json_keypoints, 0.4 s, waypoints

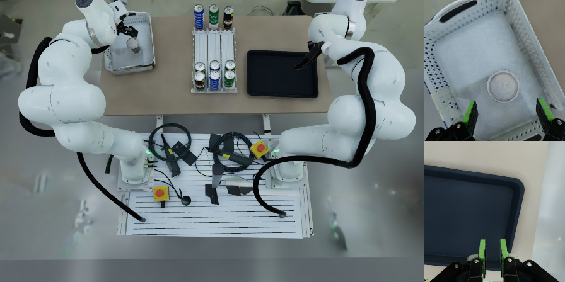R 438 -504 153, 0 0 -100, 8 -100 0, 19. L 560 418 147, 31 -9 -95, -26 -97 0, 84. Camera -242 6 1151, 24 0 -97, -1 -100 0
{"right": {"points": [438.4, -504.5, 273.0, 436.5, -484.4, 153.0, 439.4, -523.6, 152.9]}, "left": {"points": [523.2, 428.7, 260.2, 546.9, 367.9, 146.8, 573.5, 468.7, 146.3]}}

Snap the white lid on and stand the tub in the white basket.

{"done": true}
